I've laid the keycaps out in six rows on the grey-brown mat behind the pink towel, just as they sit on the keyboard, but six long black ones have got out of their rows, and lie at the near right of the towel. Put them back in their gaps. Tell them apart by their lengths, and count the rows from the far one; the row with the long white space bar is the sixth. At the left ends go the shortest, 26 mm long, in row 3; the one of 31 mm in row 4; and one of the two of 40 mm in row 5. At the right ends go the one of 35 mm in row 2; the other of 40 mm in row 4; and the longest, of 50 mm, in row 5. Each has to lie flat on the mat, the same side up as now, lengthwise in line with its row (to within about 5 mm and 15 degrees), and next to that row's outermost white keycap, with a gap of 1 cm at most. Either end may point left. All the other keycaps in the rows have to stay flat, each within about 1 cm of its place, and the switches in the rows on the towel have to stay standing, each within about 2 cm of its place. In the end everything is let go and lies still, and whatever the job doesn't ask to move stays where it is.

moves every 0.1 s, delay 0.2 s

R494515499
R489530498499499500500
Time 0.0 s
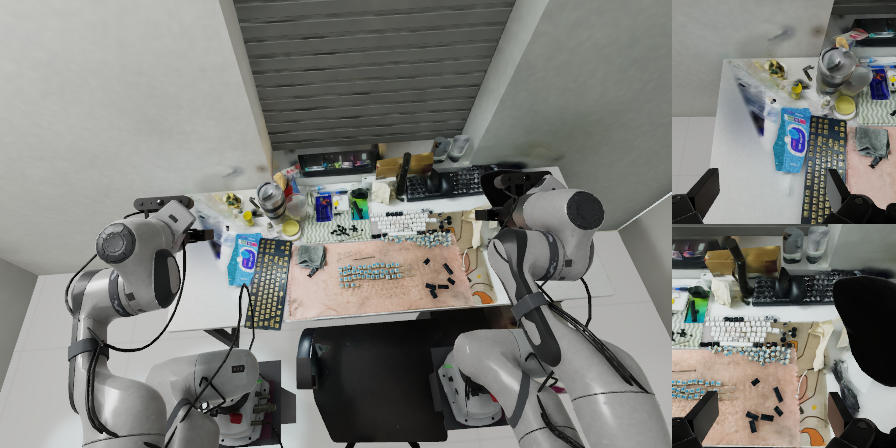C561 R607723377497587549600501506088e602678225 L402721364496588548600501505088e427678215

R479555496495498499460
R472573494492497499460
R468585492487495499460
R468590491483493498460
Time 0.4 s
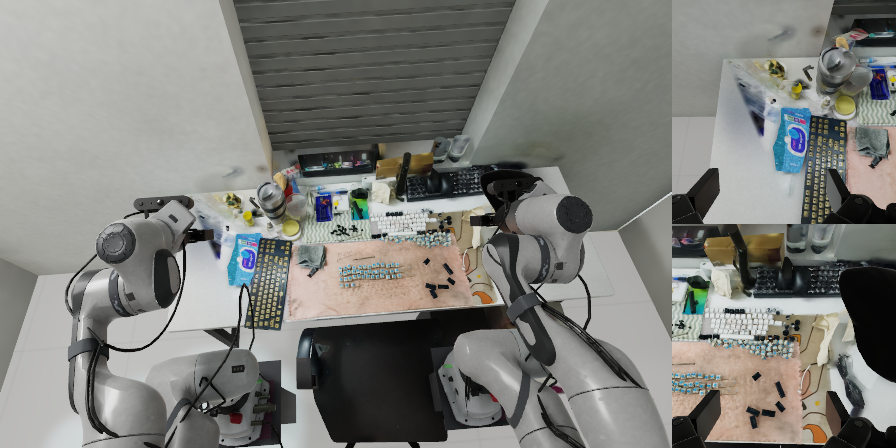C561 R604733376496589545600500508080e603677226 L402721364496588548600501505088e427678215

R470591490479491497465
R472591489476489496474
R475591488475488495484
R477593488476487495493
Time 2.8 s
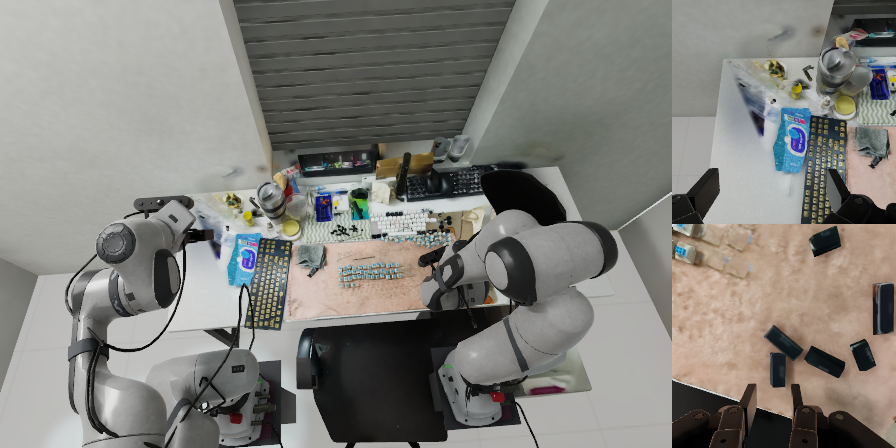C561 R587824353500600498593501538032e594655315 L402721364496588548600501505088e427678215

hold
hold
hold
hold
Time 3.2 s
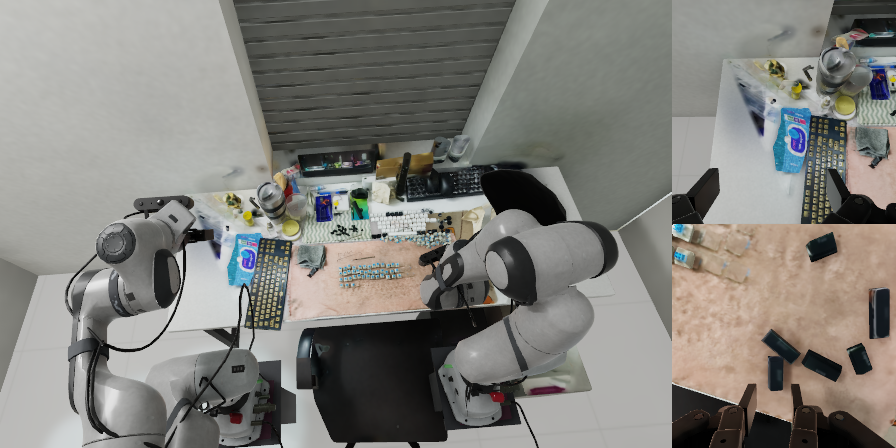C561 R587824354500600499592501538032e594655315 L402721364496588548600501505088e427678215

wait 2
R500503500500501500494
R500506500501501500494
R499508500501501500495
R499509500
R499510500
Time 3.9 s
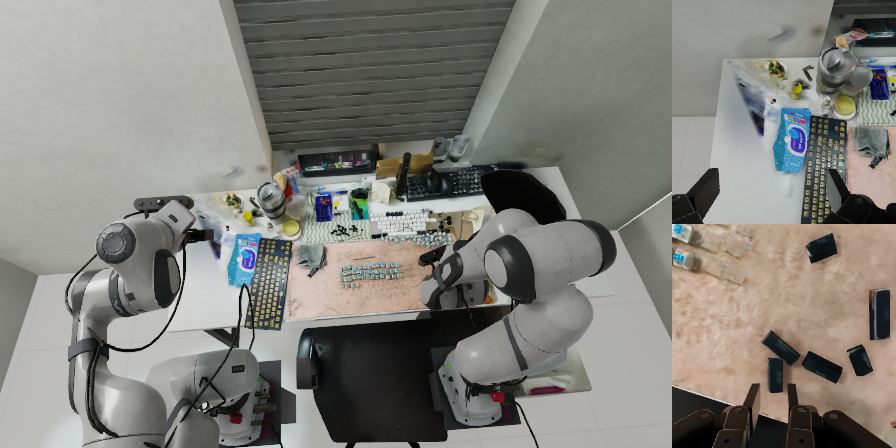C561 R587824354500600500593500538025e594656317 L402721364496588548600501505088e427678215

R499510500
R499511501
R500500500
R500500500
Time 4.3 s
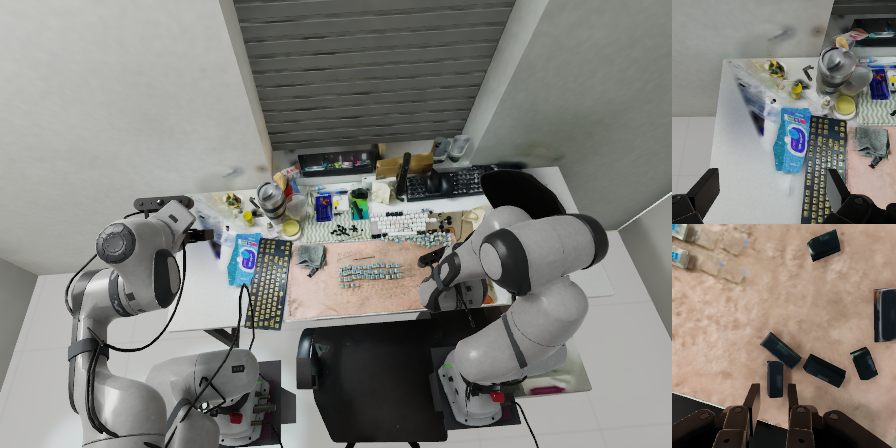C561 R587827354500600500592500538025e593657321 L402721364496588548600501505088e427678215

R500498500
R500498500
R500498500
R500500499500501500506
R500503498500502500506
R500505497500502500505
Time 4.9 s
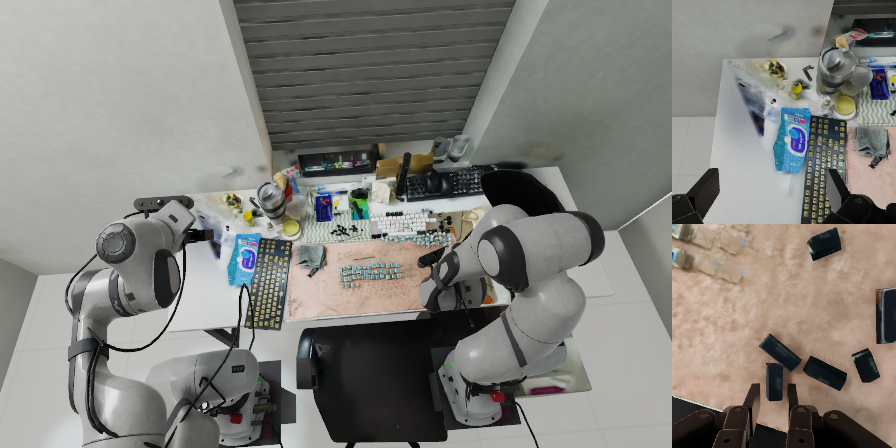C561 R587828354500600500593500538026e593658323 L402721364496588548600501505088e427678215

R500507497
R500507497
R500507498
R499506499
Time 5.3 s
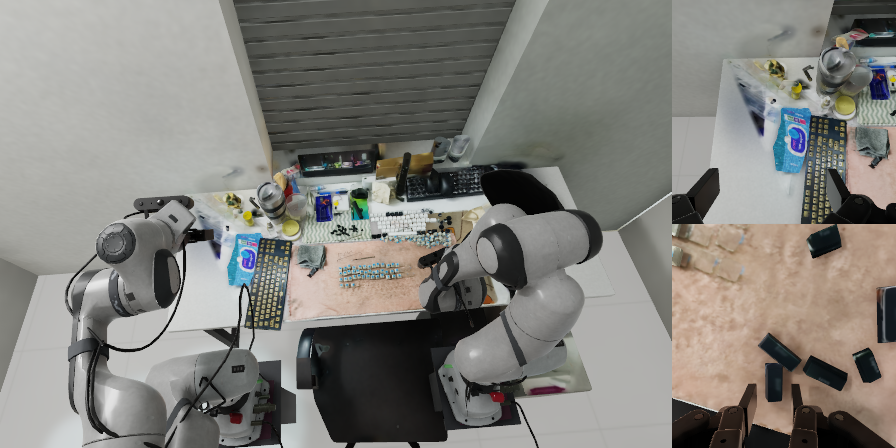C561 R587829354500600500593500538031e593659324 L402721364496588548600501505088e427678215

R499505500
R498504500
R499504500
R499504500
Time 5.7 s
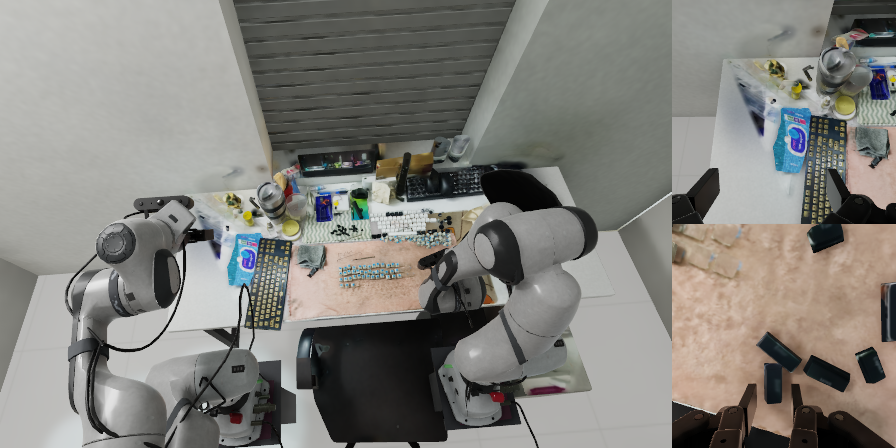C561 R587830354500600500593500537031e593661327 L402721364496588548600501505088e427678215

R499504499
R499504499
R498504499
R498504500
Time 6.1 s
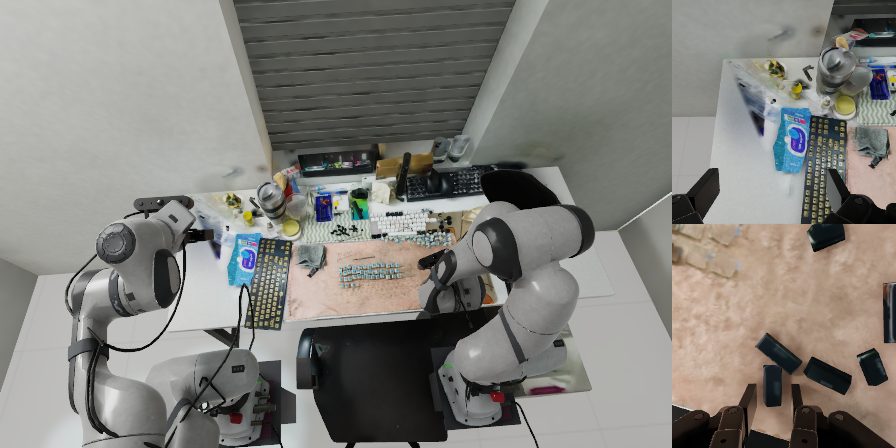C561 R587831354500600500593500537031e592661328 L402721364496588548600501505088e427678215

R499504500
R499504500
R499504500
R499504500
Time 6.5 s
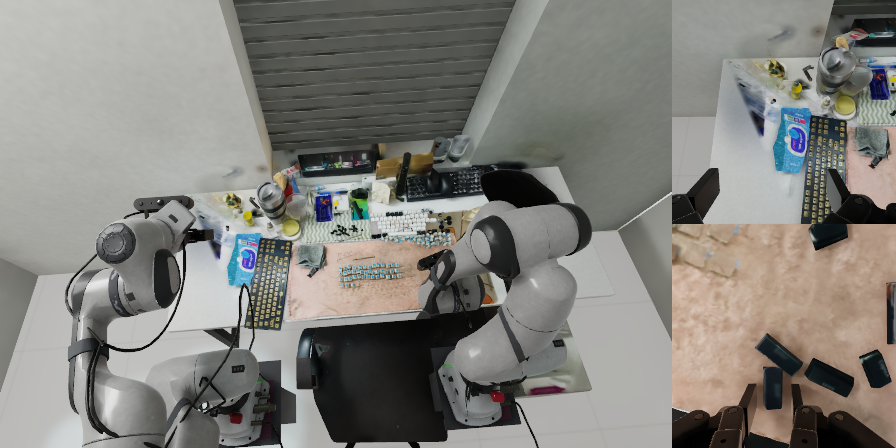C561 R587833354500600500593500537031e592663330 L402721364496588548600501505088e427678215

R499505500
R499505499
R499505499
R499506499
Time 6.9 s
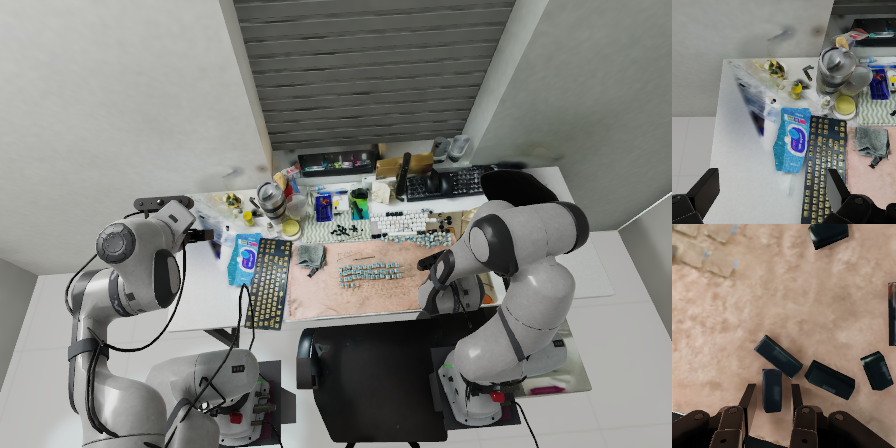C561 R587833354500600500593500537031e592663331 L402721364496588548600501505088e427678215

R499507498
R500500500500500500500
hold
hold
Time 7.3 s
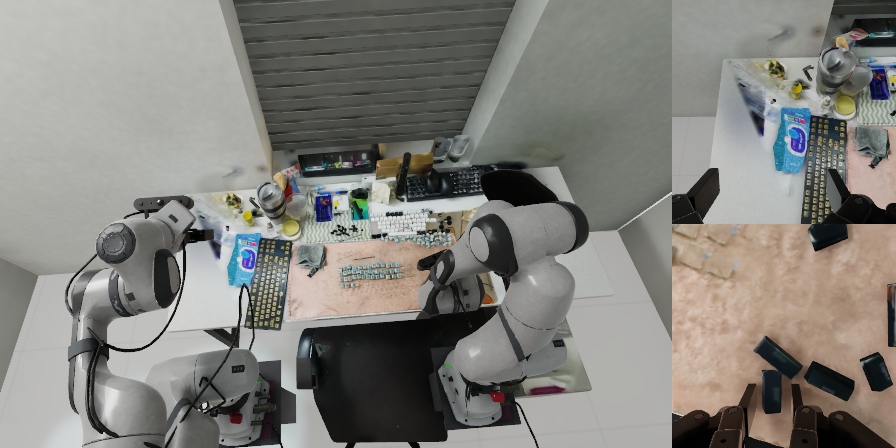C561 R587833354500600501593500537031e592663331 L402721364496588548600501505088e427678215

hold
R499498498499501500500
R499496496
R499496496
R499495496
R499495496
R499495496
R499495496
R499495496
R499495496
R499495497
R499496497
R499497498
R499499498
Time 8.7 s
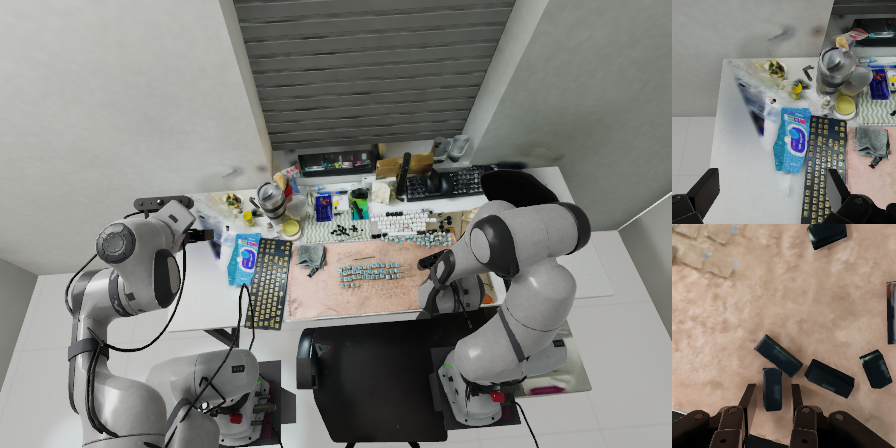C561 R587833354500600500593500536031e592663330 L402721364496588548600501505088e427678215

hold
hold
hold
hold
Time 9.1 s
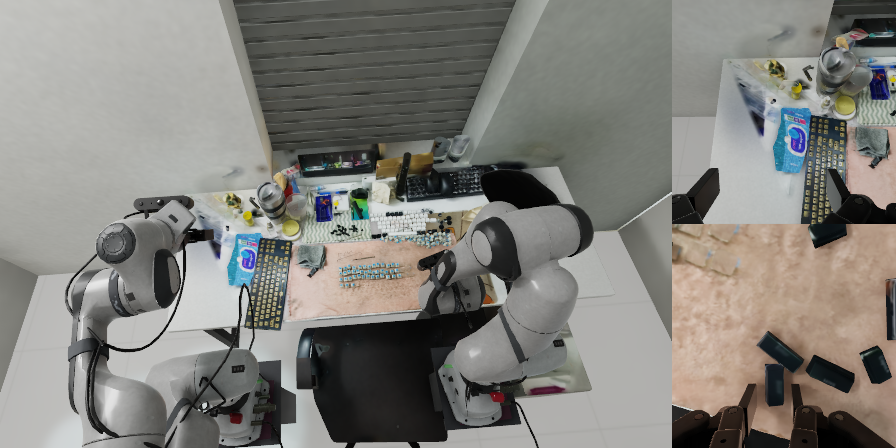C561 R587832353500600500593500536031e592662329 L402721364496588548600501505088e427678215

hold
hold
R500501501500501500468
R500501501500501500468
R500501501500501500471
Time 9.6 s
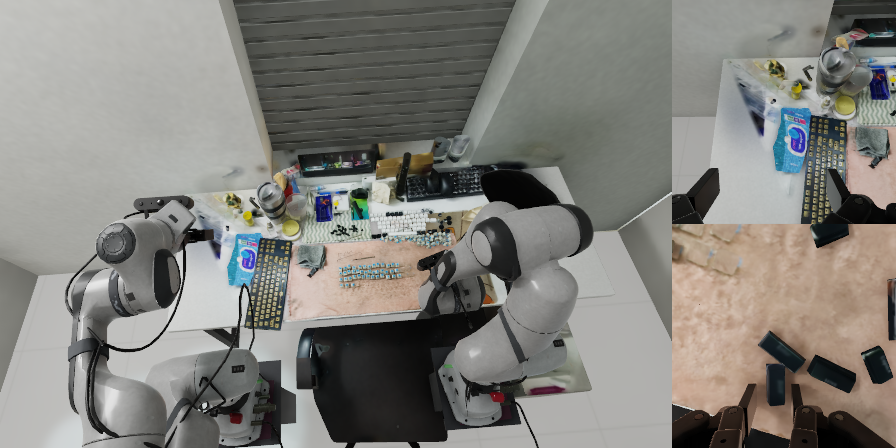C561 R587832353500600500593500536030e592662329 L402721364496588548600501505088e427678215

R500501501500500500480
R500501501500500500489
R500501501500500500489
R500491501500500500489
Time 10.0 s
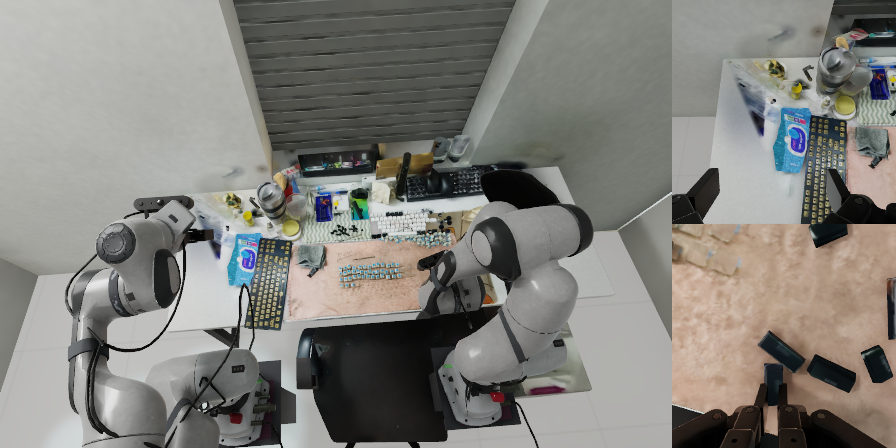C561 R587832353500600500593500536011e592661328 L402721364496588548600501505088e427678215

R500482501
R503471520500489500490
R505462539501478500490
R509466563501469500490
R511475579501465500490
R513487586500464500490
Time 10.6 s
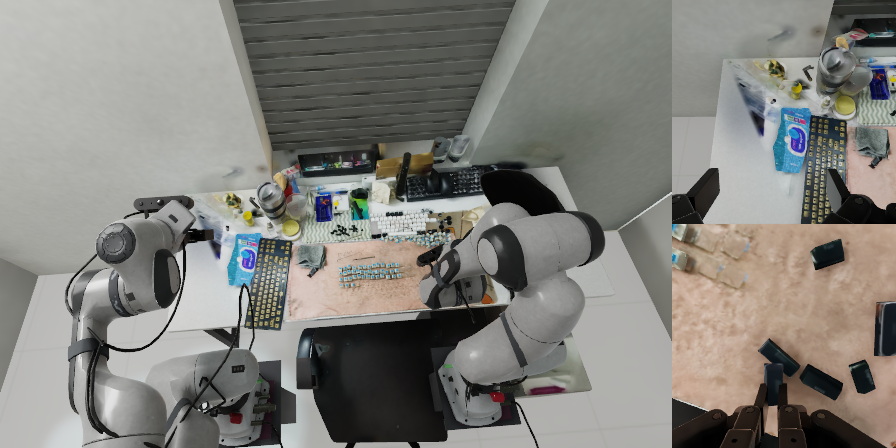C561 R587826358500600499589500546011e593658322 L402721364496588548600501505088e427678215

R515497589499463500490
R516505590499464500490
R514510590498464500490
R511513590498464500490
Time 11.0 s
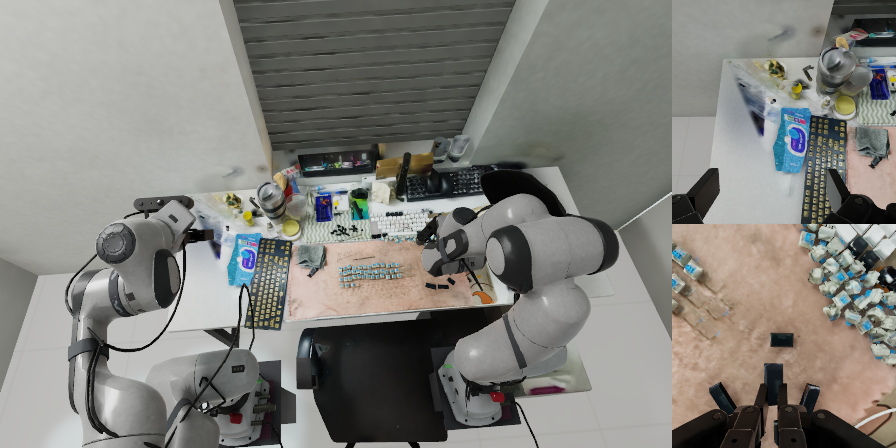C561 R592818386500600502564498577011e597658323 L402721364496588548600501505088e427678215

R509514591498464500490
R508515592498464501490
R507515593497464501490
R506518582497467501490
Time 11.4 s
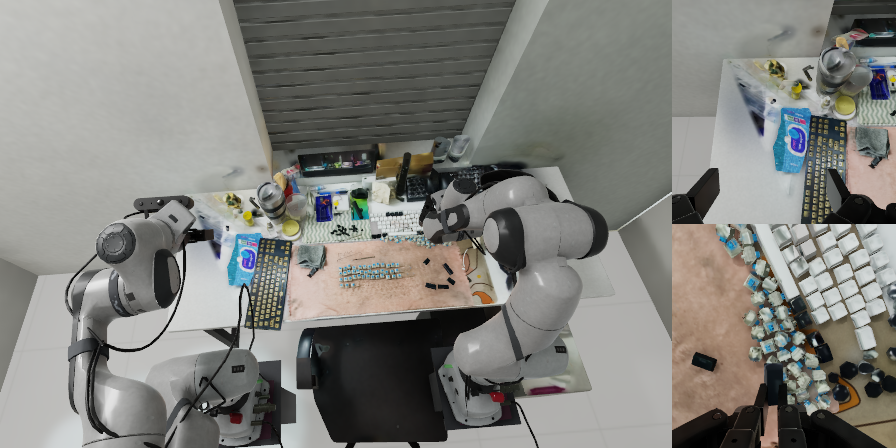C561 R596818408501600502538498593011e600664333 L402721364496588548600501505088e427678215

R505521572498471502490
R502526552498479502490
R500529537498486502490
R498527522498491502490
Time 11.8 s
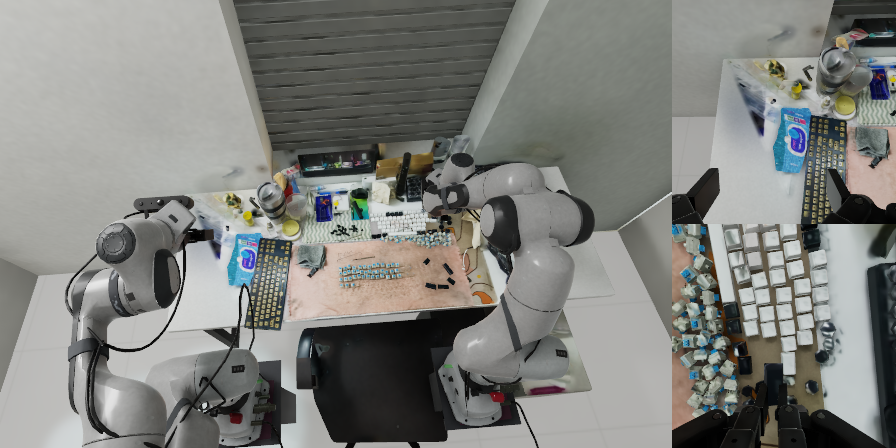C561 R599820432502600501506499600011e604674345 L402721364496588548600501505088e427678215

R496524513499494502490
R496519507499496502490
R496514504499497502490
R496511504500497502490
